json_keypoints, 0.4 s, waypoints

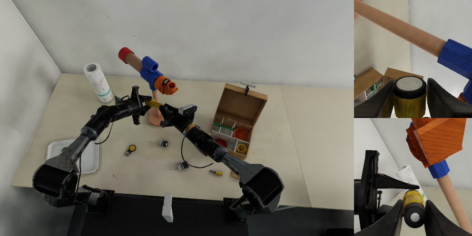R 341 33 304, 68 73 -4, 62 -60 -50, 23. L 383 109 275, 64 -59 -49, 60 -2 80, 34. Camera -97 -41 1021, 48 2 -88, 6 -100 1
{"right": {"points": [260.0, -55.3, 309.0, 327.9, 45.7, 315.2, 354.7, 19.9, 293.7]}, "left": {"points": [306.0, 179.8, 333.9, 399.5, 108.9, 296.8, 367.3, 109.8, 253.4]}}

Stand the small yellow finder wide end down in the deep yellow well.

{"right": {"points": [259.9, -55.2, 309.3, 335.1, 38.9, 309.5, 347.6, 26.8, 299.5]}, "left": {"points": [306.0, 179.6, 333.8, 404.6, 108.6, 303.7, 362.0, 109.7, 246.3]}}
